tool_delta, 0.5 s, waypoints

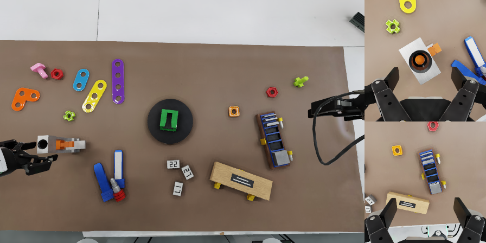R 367 433 84, -1 100 0, 100 1 -8, 88. L -430 605 -2, 22 95 22, 89 -10 -45, 87. Camera 765, 2 99 16, 100 -2 0

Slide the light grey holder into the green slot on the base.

L513493509467515572501
